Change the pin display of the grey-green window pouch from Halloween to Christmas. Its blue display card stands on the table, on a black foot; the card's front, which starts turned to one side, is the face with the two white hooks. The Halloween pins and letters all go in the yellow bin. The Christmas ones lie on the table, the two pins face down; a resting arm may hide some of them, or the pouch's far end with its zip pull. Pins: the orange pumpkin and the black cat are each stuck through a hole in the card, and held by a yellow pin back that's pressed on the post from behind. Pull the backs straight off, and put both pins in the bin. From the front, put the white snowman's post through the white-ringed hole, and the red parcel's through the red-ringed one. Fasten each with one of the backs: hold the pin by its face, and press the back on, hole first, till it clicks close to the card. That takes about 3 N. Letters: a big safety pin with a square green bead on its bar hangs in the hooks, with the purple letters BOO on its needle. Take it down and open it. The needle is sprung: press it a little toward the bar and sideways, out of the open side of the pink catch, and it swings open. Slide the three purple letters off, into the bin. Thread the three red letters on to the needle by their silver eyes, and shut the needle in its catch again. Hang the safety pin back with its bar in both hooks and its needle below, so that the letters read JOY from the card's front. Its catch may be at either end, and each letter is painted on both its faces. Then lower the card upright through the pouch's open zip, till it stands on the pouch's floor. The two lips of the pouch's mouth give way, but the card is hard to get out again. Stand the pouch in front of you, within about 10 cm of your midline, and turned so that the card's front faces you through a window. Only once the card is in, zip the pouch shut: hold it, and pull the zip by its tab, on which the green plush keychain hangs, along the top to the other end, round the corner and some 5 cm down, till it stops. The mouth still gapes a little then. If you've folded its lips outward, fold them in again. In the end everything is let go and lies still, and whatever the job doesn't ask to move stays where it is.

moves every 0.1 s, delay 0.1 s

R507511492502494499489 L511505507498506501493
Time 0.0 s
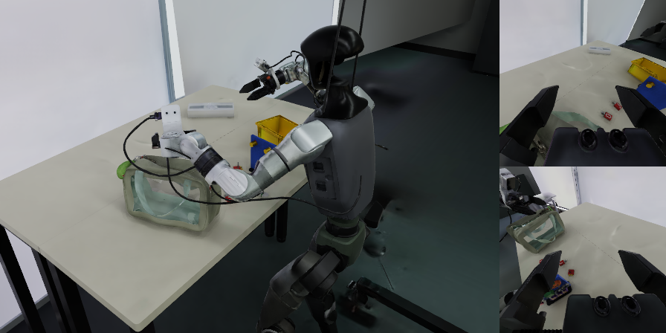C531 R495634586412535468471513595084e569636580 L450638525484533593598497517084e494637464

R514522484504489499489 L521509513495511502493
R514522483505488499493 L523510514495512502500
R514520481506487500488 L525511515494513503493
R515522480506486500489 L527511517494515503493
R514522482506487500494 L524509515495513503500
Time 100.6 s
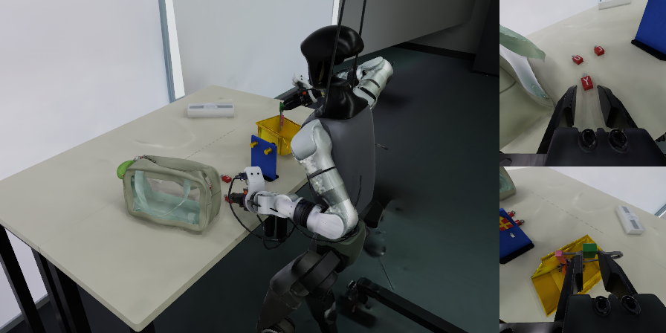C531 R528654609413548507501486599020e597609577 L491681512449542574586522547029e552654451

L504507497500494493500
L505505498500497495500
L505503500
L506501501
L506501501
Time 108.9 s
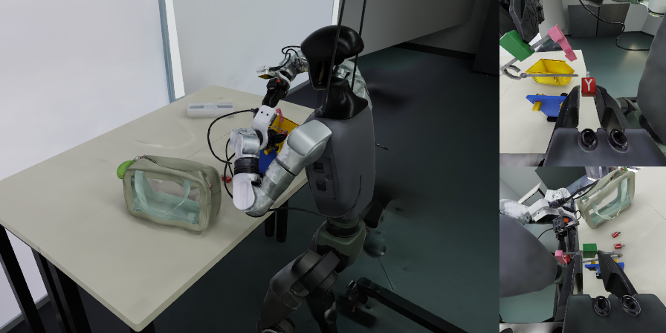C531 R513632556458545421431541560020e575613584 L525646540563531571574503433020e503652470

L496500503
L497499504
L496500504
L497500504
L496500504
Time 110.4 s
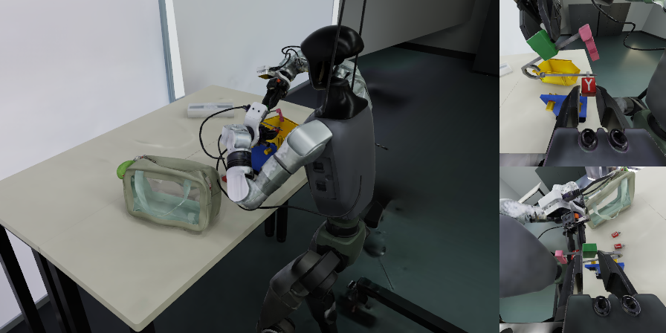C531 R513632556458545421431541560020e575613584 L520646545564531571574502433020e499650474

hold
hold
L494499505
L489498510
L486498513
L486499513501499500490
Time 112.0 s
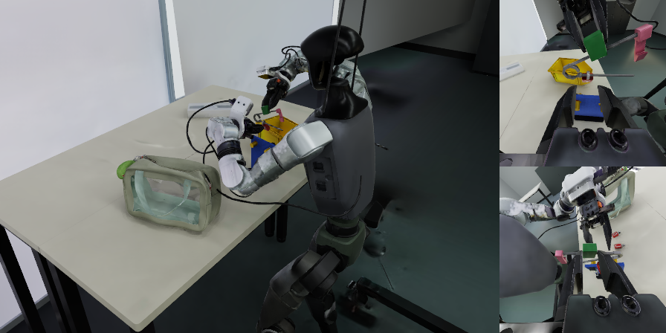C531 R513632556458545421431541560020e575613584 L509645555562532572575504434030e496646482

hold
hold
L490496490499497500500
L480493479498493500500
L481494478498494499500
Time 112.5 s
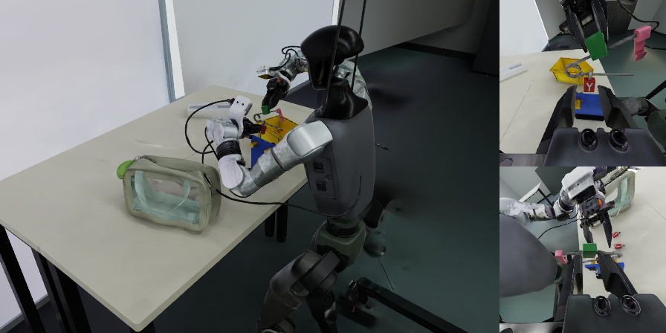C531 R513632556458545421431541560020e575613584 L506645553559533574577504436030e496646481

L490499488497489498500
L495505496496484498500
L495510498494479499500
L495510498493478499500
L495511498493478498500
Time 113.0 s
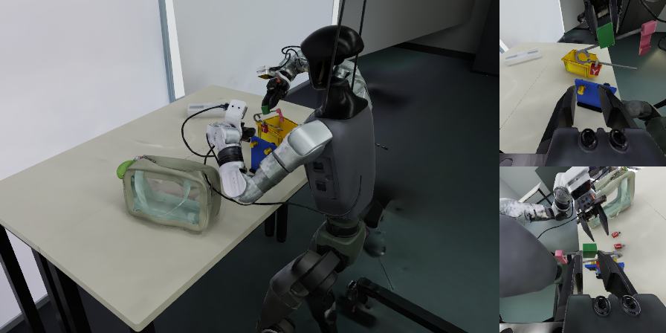C531 R513632556458545421431541560020e575613584 L501646549543536583589499455030e497647474

L496512498493478498500
L495513498493478498500
L495513497492477499500
L495515497492477498500
L495516496491477498500
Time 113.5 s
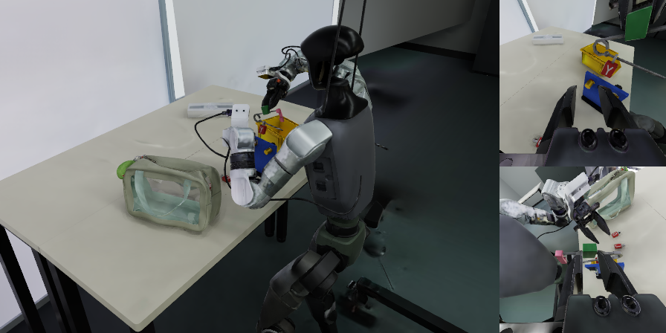C531 R513632556458545421431541560020e575613584 L499650549514542589599494487030e502653477

L494518495491478498500
L499517495491480498500
L501515497492481497500
L501517496492481496500
L500519494492481496500
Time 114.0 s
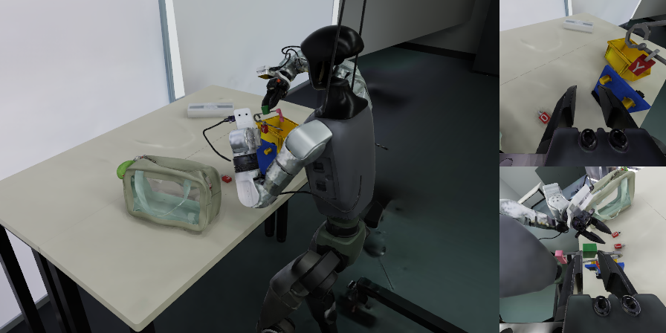C531 R513632556458545421431541560020e575613584 L495655547482552584597493525030e506656482

L498519494492480497500e503503490
L496520492493480497500e502502489
L494522491493480497500
L489525487493479497500
L484526484493478498500
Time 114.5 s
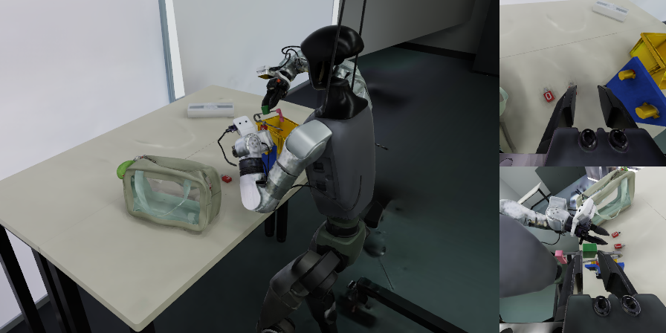C531 R513632556458545421431541560020e575613584 L492663544460561569584493554030e509658479

L481529480493480499500
L480527480493482499500
L482523482494486500500
L490514490497492500500
L493512492498494500500
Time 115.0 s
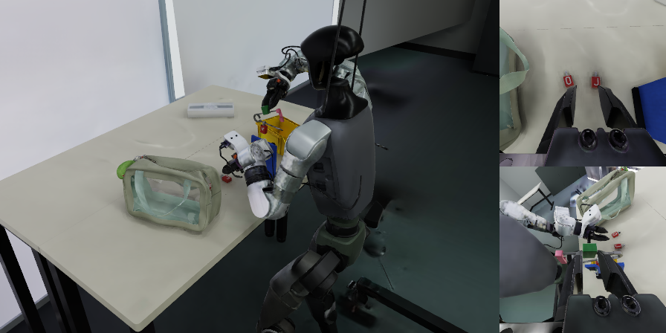C531 R513632556458545421431541560020e575613584 L484673535445567550565497576030e514661477

L493512492498494499500
L493514491497494499500
L494512492497495499500
L496510493497496500500
L497509494498497500500
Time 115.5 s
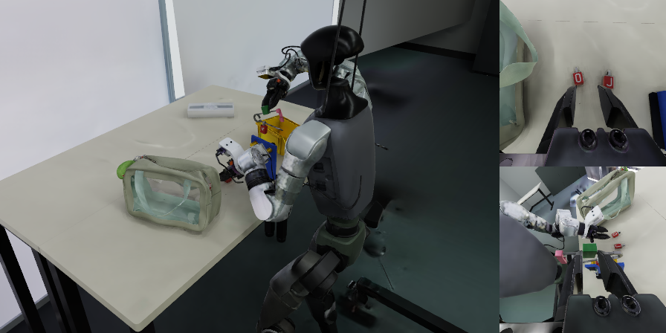C531 R513632556458545421431541560020e575613584 L480677532441568543558498582030e516662475

L498509494498497500500
L498509495498497499500
L498508495498497499500
L500507497
L501505498
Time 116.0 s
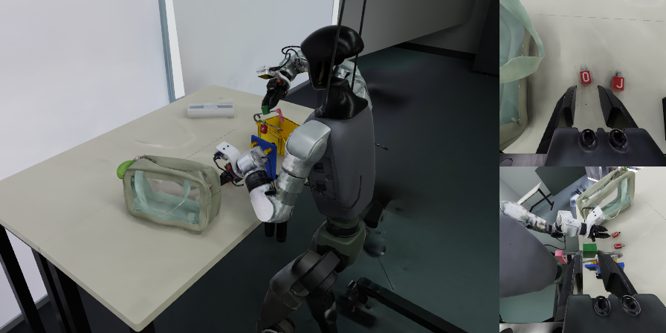C531 R513632556458545421431541560020e575613584 L478680530439569538553499585030e517662474

L503504499
L503503500
L503503499
L503503500
L503502500
L502501500
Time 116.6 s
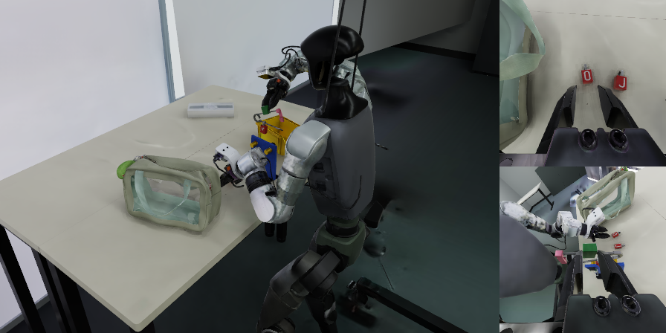C531 R513632556458545421431541560020e575613584 L478681530439570538552500585030e517662474

hold
hold
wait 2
L498502501500505501500
L495505502500509501500
L493508502499511500505
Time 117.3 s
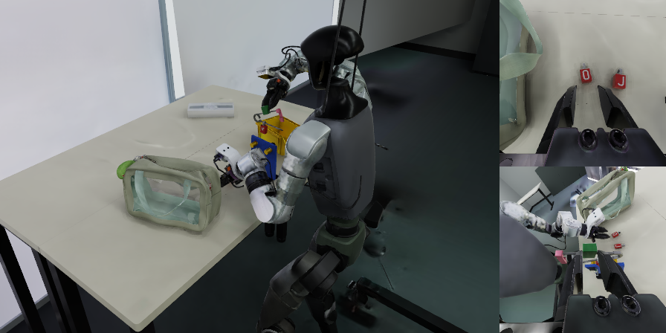C531 R513632556458545421431541560020e575613584 L478681530440569540555500583030e516662473

L493509502499511499505
L489513508500507500500
L484518512
L485516512
L489511508
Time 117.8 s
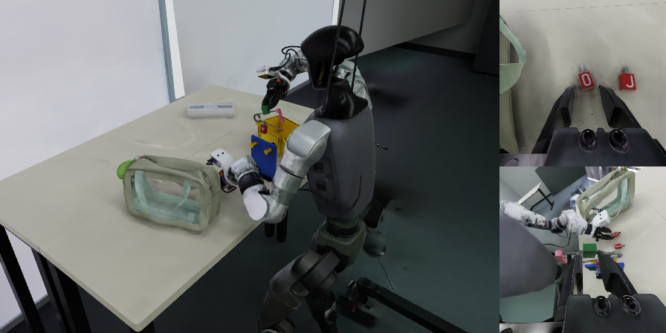C531 R513632556458545421431541560020e575613584 L474687532445570546565501576034e512659470

L494505504
L496502502
L498502500500500499475
L499502499499500499475
L499502499499499500485
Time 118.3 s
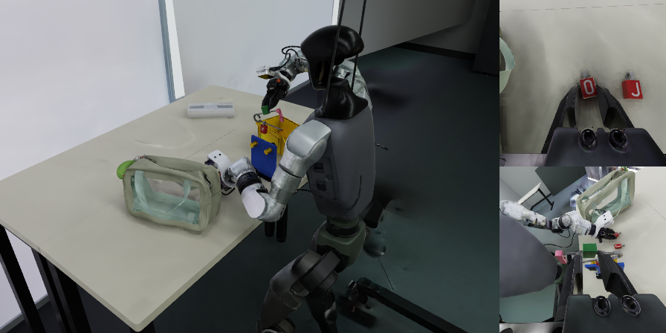C531 R513632556458545421431541560020e575613584 L472688534445569547565500576023e511659472

L499502498499499500489
L499502499499499500490
L499501498499500500490
L505483502502507500490
L511465505504514500490
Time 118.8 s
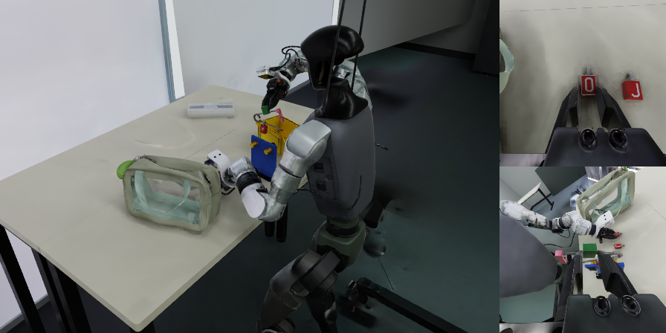C531 R513632556458545421431541560020e575613584 L472688534445569547565500576020e511659471

L520460508508520501490
L525463510510522501490
L529472506510522501490
L530474506510522501490
L530475505510522501490
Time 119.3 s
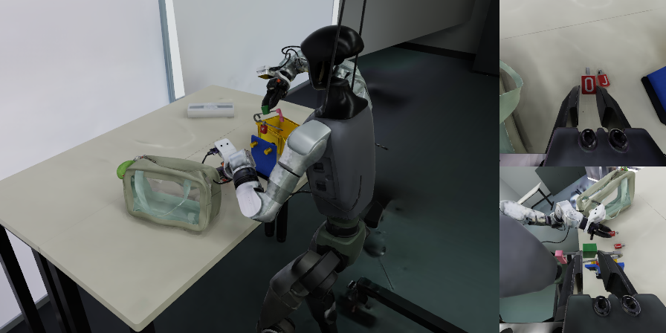C531 R513632556458545421431541560020e575613584 L480677535461565565584496554020e507654465

L529474506510522502490
L529475505510522502490
L528474504510521502490
L528474504511521502490
L529474504510521502490
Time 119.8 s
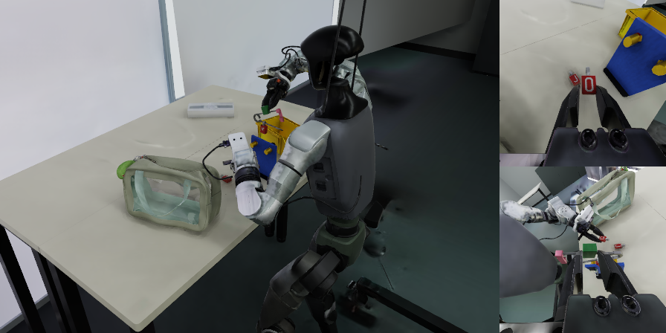C531 R513632556458545421431541560020e575613584 L493669536485557581597492524020e506649458

L529475504510522502490
L529475503510522502490
L528475502510522502490
L529476502510522502490
L528476501510522502490
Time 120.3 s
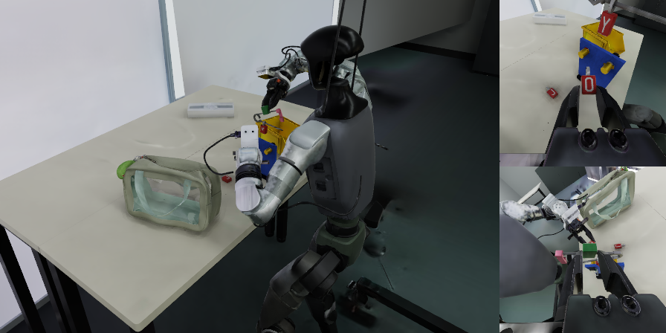C531 R513632556458545421431541560020e575613584 L506661537512547587599492491020e505645454

L529476502510522502490
L530477501509522502490
L530477501509522502490
L530478499509522502490
L530479499509522501490
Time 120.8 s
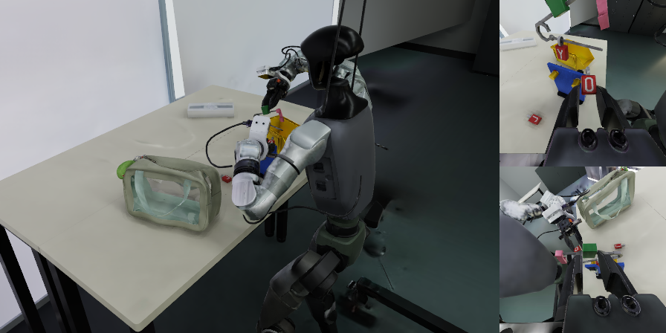C531 R513632556458545421431541560020e575613584 L518652538539538584591497459020e502643456

L531479499509522501490
L530479499509522501490
L520486499506515501490
L509493499503507500490
L502497500
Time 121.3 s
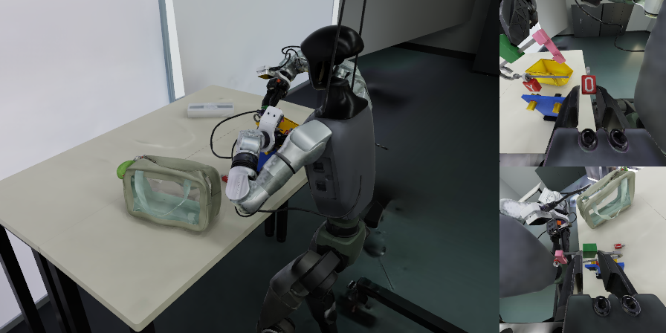C531 R513632556458545421431541560020e575613584 L529645538561531573576504435020e499643461

L501496501
L500496501
L500496501
L500497501
L500497500
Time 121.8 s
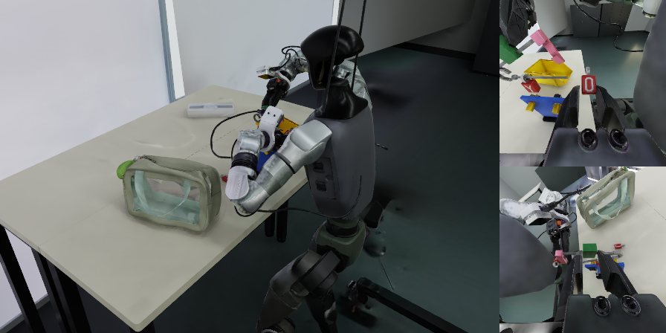C531 R513632556458545421431541560020e575613584 L529645538561531573576504435020e499643461

hold
hold
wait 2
L499502501
L497504503499501499490
L495506504
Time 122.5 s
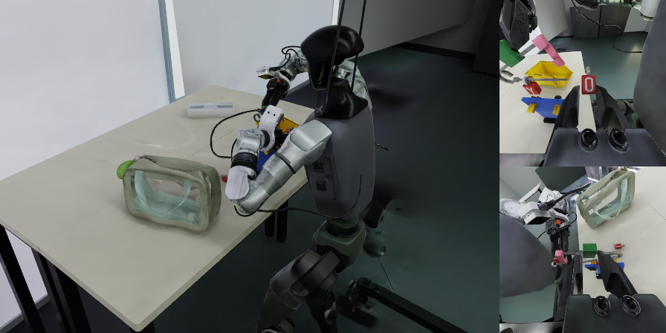C531 R513632556458545421431541560020e575613584 L529644538562529573575504434020e499643461

L494507504498501499490
L495507503
L495506504499501500490
L496506504499502500490
L495507504
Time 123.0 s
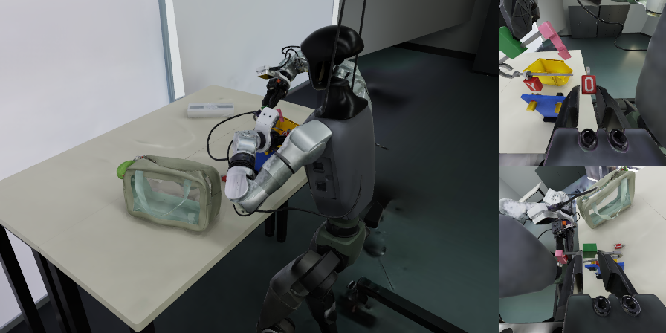C531 R513632556458545421431541560020e575613584 L527646539564530571574502433020e498643463

L496507504499501499490
L497504502
L499502501
L498501502
L495501504
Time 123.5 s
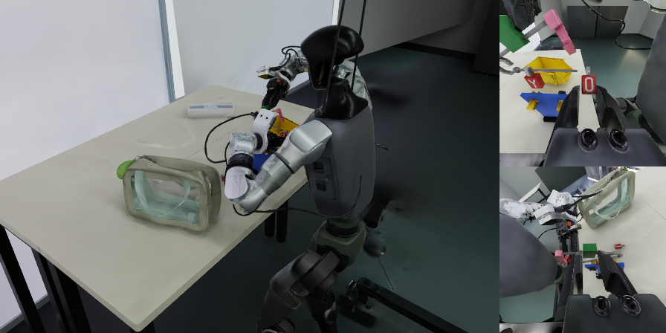C531 R513632556458545421431541560020e575613584 L526648540565530570573500432020e498644464

L495500505
L495500505
L495500505
L496501504
L496501504
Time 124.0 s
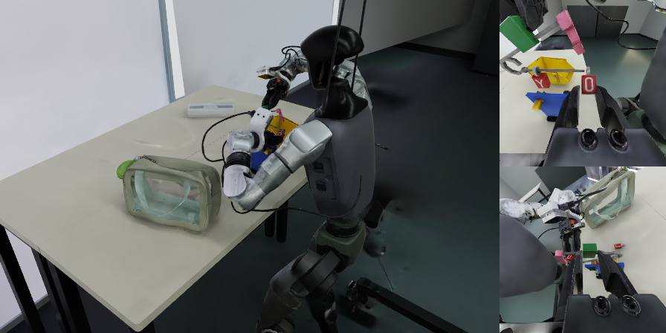C531 R513632556458545421431541560020e575613584 L523648542565530570573500432020e497644466

L496500505
L496500504
L495500505
L494500506
L496500505
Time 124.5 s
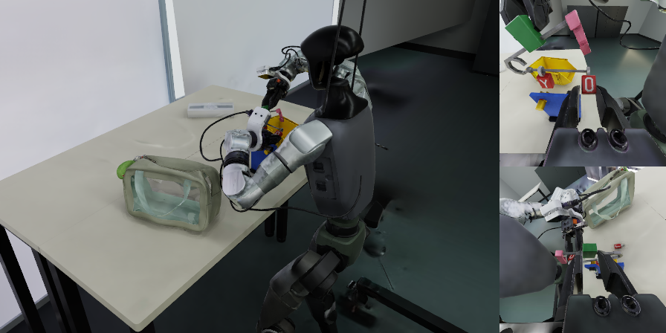C531 R513632556458545421431541560020e575613584 L522648544565530570573500432020e497644467

L496500505
L495500506
L495500505
L497500503
hold
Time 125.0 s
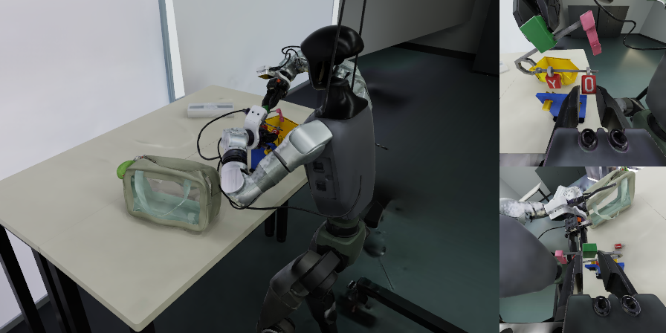C531 R513632556458545421431541560020e575613584 L520648546565530570574500432020e496644469

hold
hold
hold
L493499506499500503490
L486498512498499504490
L481498516498498504490
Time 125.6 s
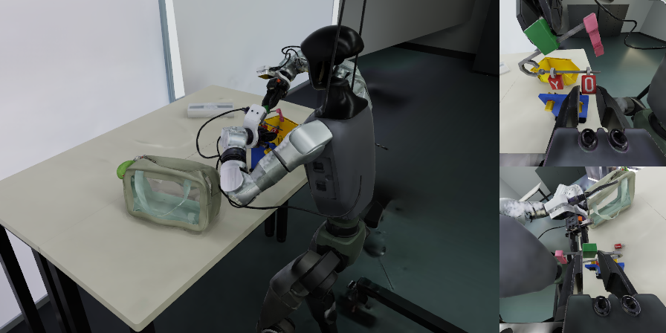C531 R513632556458545421431541560020e575613584 L519647547564531570573502432020e495643471

L480498516498498503490
L487499510498498502490
L493500505
L499500501500500500514
L499500501500500500511
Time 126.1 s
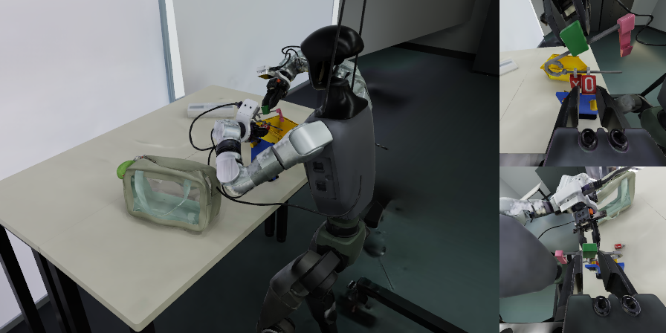C531 R513632556458545421431541560020e575613584 L513647551562536570575502433021e493641476

L500499500500500501508
hold
hold
hold
L489496490499497500500
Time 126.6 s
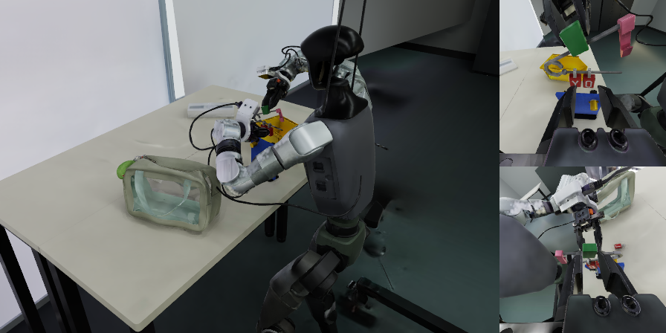C531 R513632556458545421431541560020e575613584 L513647551562536570574502433030e493640475

L479493479498493500500
L479492479499493499500
L488497489498489498500
L493504497497484498500
L494510498494479498500
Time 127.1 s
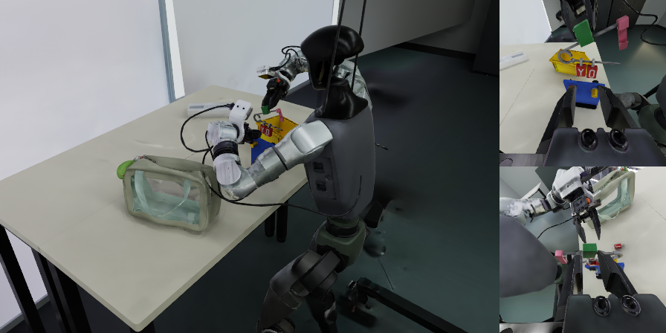C531 R513632556458545421431541560020e575613584 L506646546553538576582501442030e493638469

L494511498494478499500
L494511499494478499500
L493512498494477499500
L493512498493477498500
L494513498493478498500
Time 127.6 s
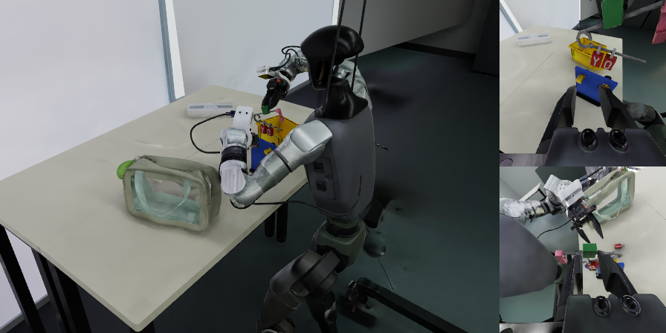C531 R513632556458545421431541560020e575613584 L503651545525545586596496473030e496641465

L494514497493478498500e509519511
L495515497493478498500e510520513
L495515496492478499500
L494516495492478499500
L497517495492479498500
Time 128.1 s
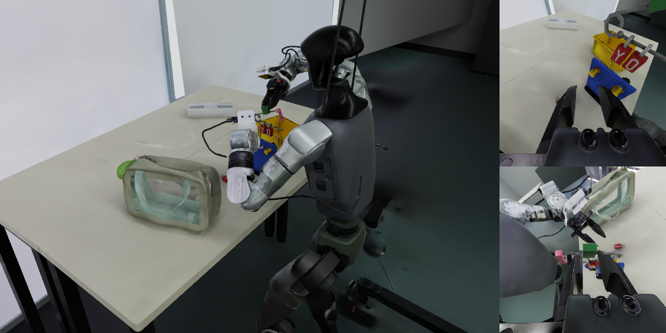C531 R513632556458545421431541560020e575613584 L499655545496552585599494508030e499648469

L496517496492479497500
L497520496492479497500
L495523496492478497500
L492527496492478497500
L491529496492478497500e513512506
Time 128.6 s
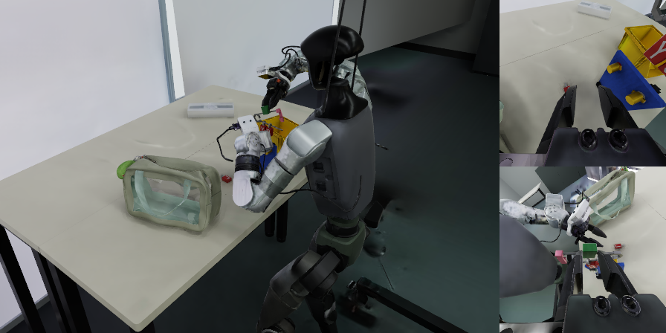C531 R513632556458545421431541560020e575613584 L496662544470560574591495541030e503653474

L489531496493479498500
L490530496494481499500
L491527496495485499500
L492522496495488499500
L495519497496491499500
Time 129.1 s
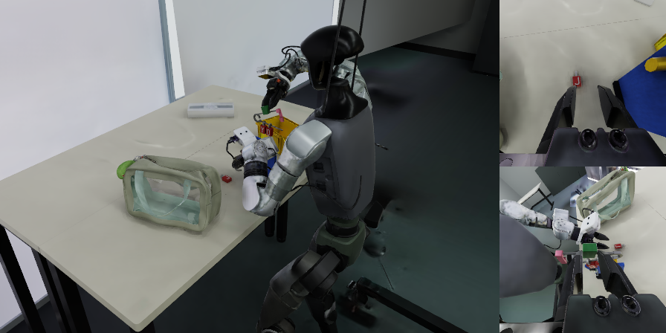C531 R513632556458545421431541560020e575613584 L491673542452566558576497565030e509658477

L498516498497493499500
L499514498497494500500
L500512499498495499500
L500512498498495499500
L500512498498496499500
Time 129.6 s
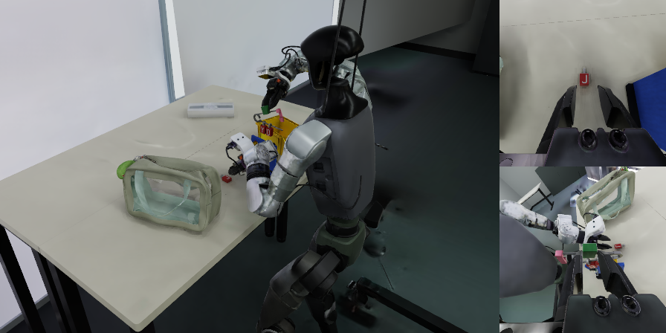C531 R513632556458545421431541560020e575613584 L488678541446568550568500574030e511660478

L501510499498497499500
L503508500
L505506500
L505504500
L505503500
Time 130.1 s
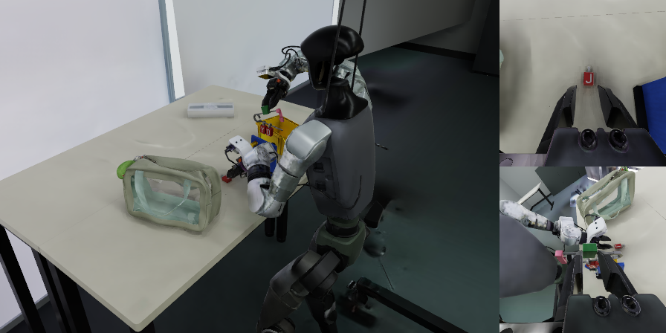C531 R513632556458545421431541560020e575613584 L487680541444569546564501577030e512660478

L505503500
L505504500
L505503500
L503501500
hold
hold
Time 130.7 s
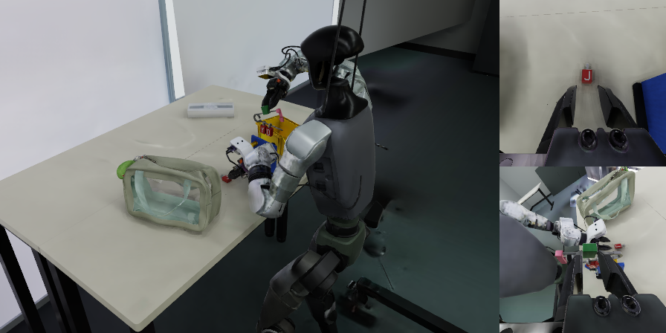C531 R513632556458545421431541560020e575613584 L488681541445570546565501576030e512660478

hold
L498505503500503500505
L494511506500506500505
L488518510500505501500
L482521513
L484517511
L487512507
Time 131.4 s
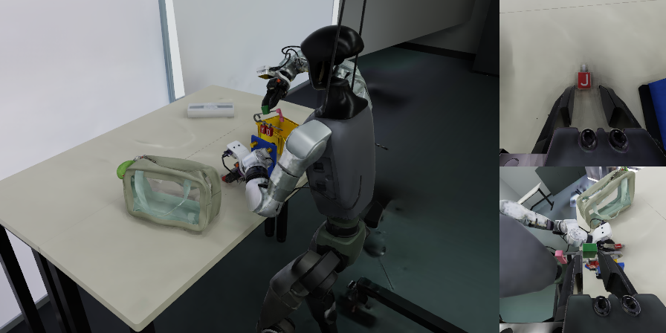C531 R513632556458545421431541560020e575613584 L485687545448569550569500572034e511660478

L493505504
L496502502
L498502499499499500475
L498502499498499500475
L499502499498500500485
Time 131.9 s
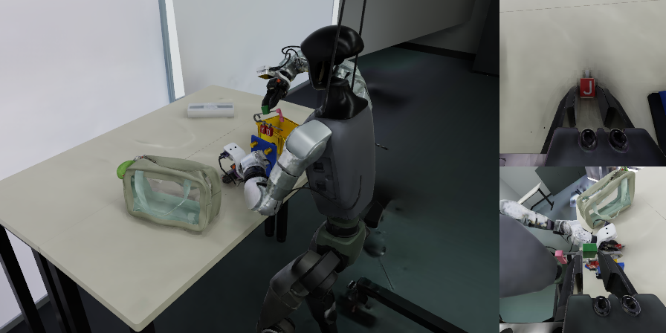C531 R513632556458545421431541560020e575613584 L483688546447569550569500573022e510659479

L499502498499500500490
L499501498499500500491
L500501499499500500491
L504484501502506500490
L509467505504513500490
